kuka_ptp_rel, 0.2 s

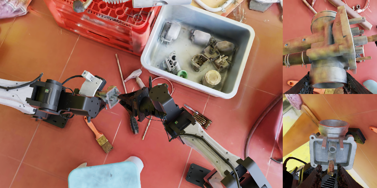R joints 62 85 49 7 -27 114, 133 64 183, -3 90 -44, -61 -37 -70, 20. L joints -77 59 52 -59 -15 -71, 94 133 169, 34 -33 -88, -12 -94 31, 34. Camera -32 -74 1146, 21 9 -97, 38 -93 0

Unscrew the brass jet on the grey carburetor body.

R: PTP_REL {A1 -0.32, A2 -0.26, A3 -0.11, A4 -0.29, A5 -0.30, A6 -0.23}
R: GRIP(19.0)
L: PTP_REL {A1 0.00, A2 0.00, A3 0.00, A4 0.00, A5 0.00, A6 0.19}
L: GRIP(0.0)
